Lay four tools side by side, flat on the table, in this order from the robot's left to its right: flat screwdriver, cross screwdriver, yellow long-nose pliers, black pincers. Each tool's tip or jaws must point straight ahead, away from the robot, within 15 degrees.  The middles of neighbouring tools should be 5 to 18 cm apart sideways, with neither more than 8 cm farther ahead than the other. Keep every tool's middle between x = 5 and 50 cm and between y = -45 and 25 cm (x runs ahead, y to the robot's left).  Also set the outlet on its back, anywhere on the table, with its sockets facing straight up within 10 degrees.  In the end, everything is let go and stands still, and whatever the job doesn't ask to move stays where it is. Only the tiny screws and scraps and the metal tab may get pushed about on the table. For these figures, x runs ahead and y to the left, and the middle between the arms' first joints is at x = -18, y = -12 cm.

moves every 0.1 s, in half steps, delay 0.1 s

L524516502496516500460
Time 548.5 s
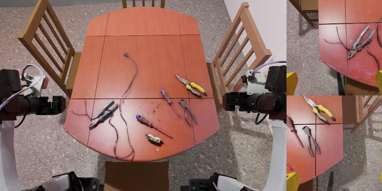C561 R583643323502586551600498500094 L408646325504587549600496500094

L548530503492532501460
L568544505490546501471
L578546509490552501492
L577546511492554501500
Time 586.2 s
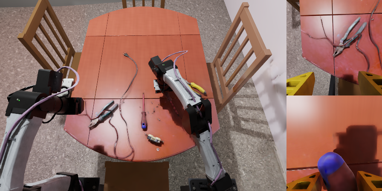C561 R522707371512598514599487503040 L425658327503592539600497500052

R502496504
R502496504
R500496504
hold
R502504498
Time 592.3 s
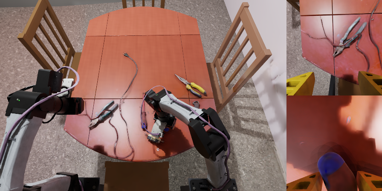C561 R527715324522597490413524543039 L425658327503592539600497500052

R490502499498498504521
R490500499498498504514
R492500495
R494498496
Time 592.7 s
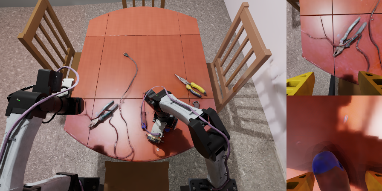C561 R526716324521597491413523543059 L425658327503592539600497500052

R494498494
R494498494
R494498494
R494498494
R496498494
R498498494
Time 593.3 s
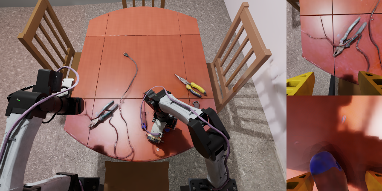C561 R525716325521598492412522542059 L425658327503592539600497500052

R500498494
R500498494
R502498496
hold
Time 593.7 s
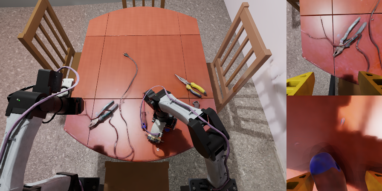C561 R525716324520597490412522542059 L425658327503592539600497500052

hold
hold
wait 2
R496482502
R494462504500502500500
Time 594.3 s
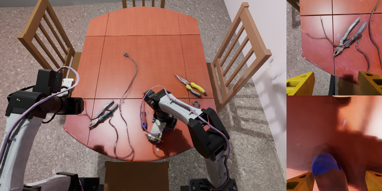C561 R525715324520597490412523542059 L425658327503592539600497500052

R488440505500504500500
R488426503500506500500
R489430491498518500500
R489438481498532500500
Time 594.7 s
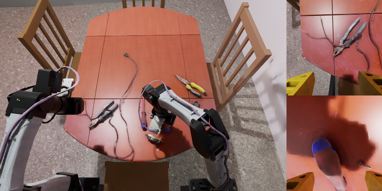C561 R522706327518598492412520544059 L425658327503592539600497500052

R490462469498544500494
R488476465500552502494
R488484467504558504500
R486484469506560506500
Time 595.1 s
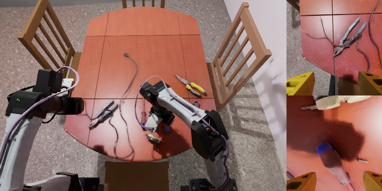C561 R520703323517598486423522560054 L425658327503592539600497500052

R486480471510562507500
R480476477513562509500
R475478480517562511500
R473480482517564511500
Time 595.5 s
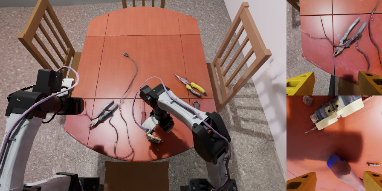C561 R519702317514598483442522579054 L425658327503592539600497500052

R473482484517564511500
R471482488517564511500
R471482488519564511500
R471482488519564511500
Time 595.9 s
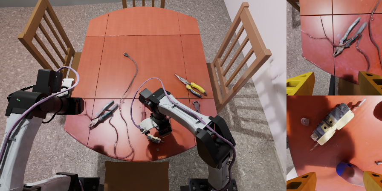C561 R516702313510598485466518592054 L425658327503592539600497500052

R471482488519564509500
R471482490519564511500
R471482490519564509500
R473482490519564509500
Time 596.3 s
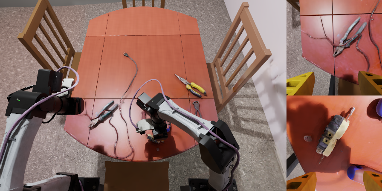C561 R513702309507599488493513599054 L425658327503592539600497500052

R476482498517548509500
R478484501517546509500
R482484503517544509500
R482484501517542509500
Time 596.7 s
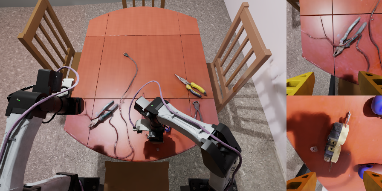C561 R510702306506599489514510599054 L425658327503592539600497500052

R482482501518542507500
R480482501520542507500
R482482501520542507500
R486484505518532507500
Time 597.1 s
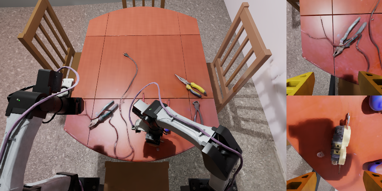C561 R508702304506599491531507595054 L425658327503592539600497500052

R489482513515522509500
R491484517515514509500
R491484517513510509500
R491484517513508509500
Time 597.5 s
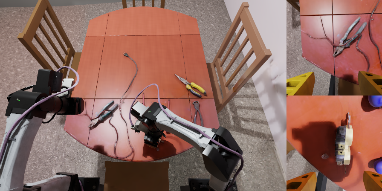C561 R507702303505599491537506593054 L425658327503592539600497500052

R491484517513506509500
R493486516513504509500
R495490510510502505500
R498496506
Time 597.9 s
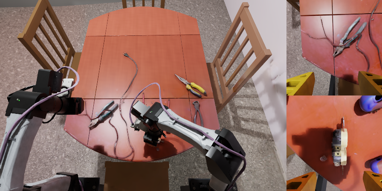C561 R506699305501600497539502592054 L425658327503592539600497500052

hold
hold
hold
hold
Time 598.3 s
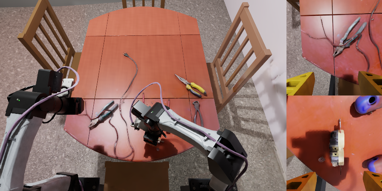C561 R506699305501600499540501592054 L425658327503592539600497500052

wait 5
R498526500
R498552498
R498568498
R498574498
R496556502
R494542506
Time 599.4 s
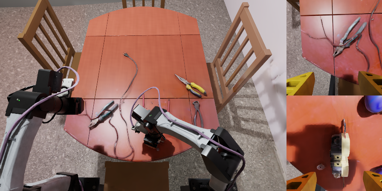C561 R507709304503600497539502592054 L425658327503592539600497500052

R494530506
R496528504
R500526500
R502524498
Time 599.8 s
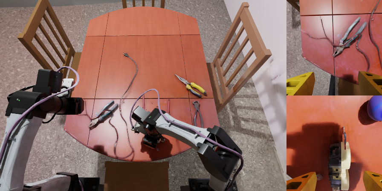C561 R506711305501600499539501592054 L425658327503592539600497500052

R502518496
R502514498
R504514496
R504512496
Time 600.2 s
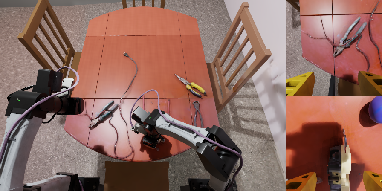C561 R505712305501600499539501592054 L425658327503592539600497500052

R506512496498502498495
R504512496498502498495
R504508496498502500490
R500502500498500500490
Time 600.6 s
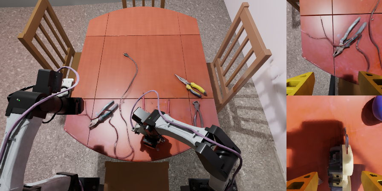C561 R506714305502600498540501592047 L425658327503592539600497500052

R500500500500500502490
R500498502500500500490
R500498502500500500490
R500498502500500500490
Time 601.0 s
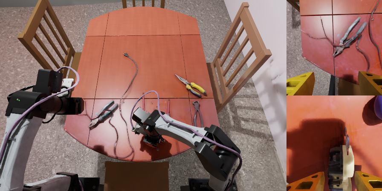C561 R506714305502600498540501592031 L425658327503592539600497500052

R500498500500500500490
R500498500500500500490
R500498500500500500490
R500498500500500500490
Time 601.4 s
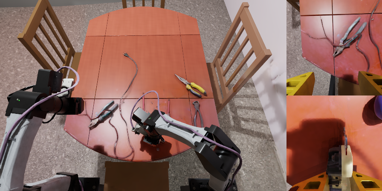C561 R506714305502600498540501592022 L425658327503592539600497500052

R500498500500500500495
R500498500500500500495
R500482500500500500495
R500466500500500500505
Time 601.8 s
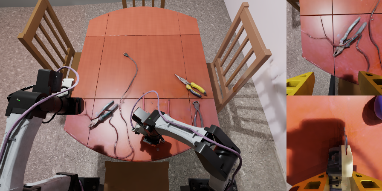C561 R506714305502600498540501592022 L425658327503592539600497500052

R500442502
R500422502
R502434500
R504452494
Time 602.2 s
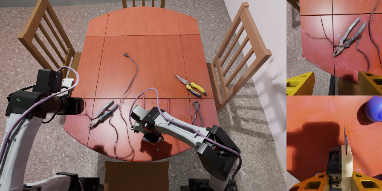C561 R505708306502600498540501592022 L425658327503592539600497500052

R509470493
R506476494
R502476498
R500476498
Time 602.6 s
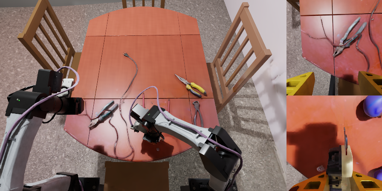C561 R506706305504600496540502592022 L425658327503592539600497500052

R500478500
R498484502
R498492502
hold
